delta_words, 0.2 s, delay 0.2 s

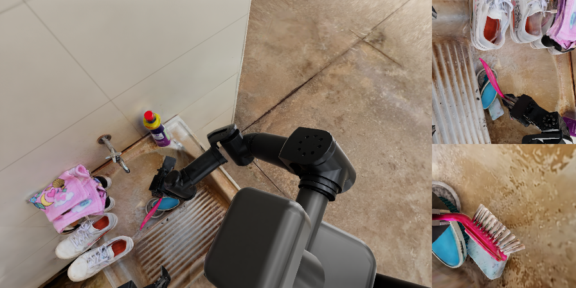R -251 1029 165, -16 98 -6, 95 14 -27, 7. L -227 808 -130, -27 74 61, 91 -1 41, 107. Camera 918, 0 93 37, 100 0 0

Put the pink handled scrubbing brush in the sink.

R left 2 down 21 near 4 tipaway 0 close 7 L right 0 tipaway 0 open 1
